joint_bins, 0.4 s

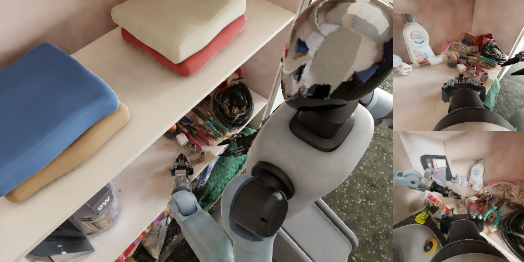R joints -100 47 14 121 14 -2 -9, 281 -78 78, 63 63 -45, 71 -71 0, 48. L joints 78 -73 -19 -104 2 13 30, 399 34 28, 63 -63 -46, -71 -71 0, 22. Camera -46 445 1124, 37 -42 -83, -75 -66 0

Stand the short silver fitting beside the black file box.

128 128 128 128 128 128 128 117 132 131 124 115 126 137 130 0
